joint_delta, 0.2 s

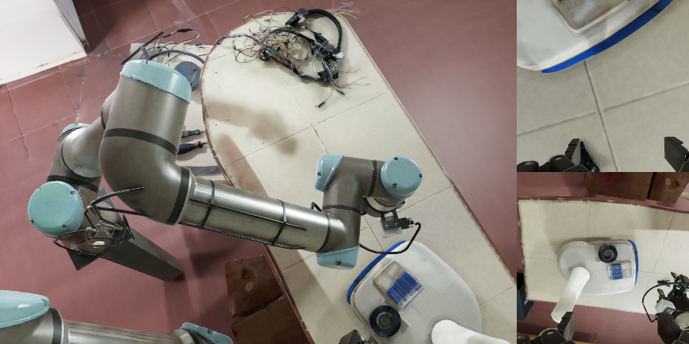R joints 44 -128 111 -95 -70 -42, 372 -333 434, 49 -2 -87, 0 100 -2, 87. L joints 48 -53 80 -117 -90 -109, 614 -105 77, 0 0 -100, -92 39 0, 87. Camera 250 -163 1149, 18 27 -95, 83 -55 0

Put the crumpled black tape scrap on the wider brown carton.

R500500500500500500501 L564555444501500456501
